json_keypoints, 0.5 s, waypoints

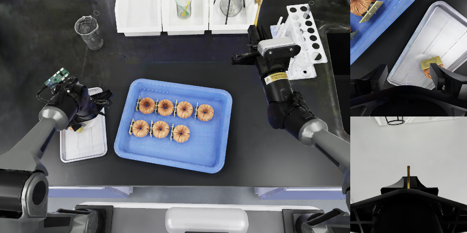R 447 -148 285, 98 21 3, -21 97 11, 4. L 310 310 87, 19 12 -97, -64 77 -3, 73. Camera 2 4 856, 36 7 -93, 2 -100 -7
{"right": {"points": [329.8, -172.8, 281.2, 449.5, -159.0, 283.5, 444.5, -136.0, 286.1]}, "left": {"points": [287.5, 295.8, 204.3, 280.3, 346.1, 86.1, 340.0, 274.7, 88.7]}}

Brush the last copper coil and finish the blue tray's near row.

{"right": {"points": [313.8, -125.2, 248.5, 430.2, -94.7, 243.7, 423.9, -76.4, 248.6]}, "left": {"points": [292.8, 320.8, 201.0, 269.9, 368.8, 83.6, 344.7, 311.9, 83.4]}}
